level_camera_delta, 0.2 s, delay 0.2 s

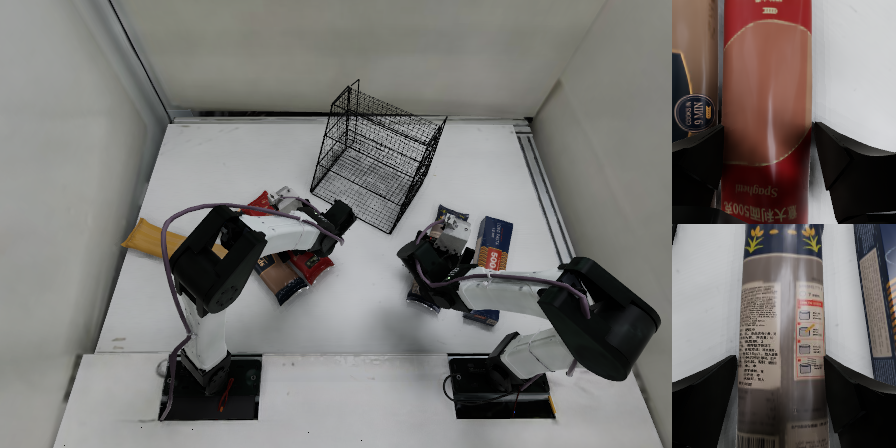R 251 835 382, 32 55 77, 92 0 -39, 79. L -114 834 443, -54 61 58, 74 1 68, 79. Camera 854, 0 87 50, 100 0 0

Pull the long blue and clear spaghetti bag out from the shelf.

R504514494497500499450 L498510498500501500449
